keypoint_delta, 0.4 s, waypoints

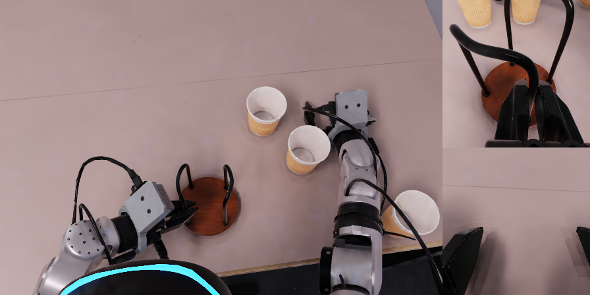R 211 659 379, -10 36 93, 99 -5 12, 82. L -48 601 157, 79 45 43, 50 -5 -87, 6. Camera 678, 0 92 40, 100 0 0

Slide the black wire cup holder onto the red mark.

L502507500514496480486496528
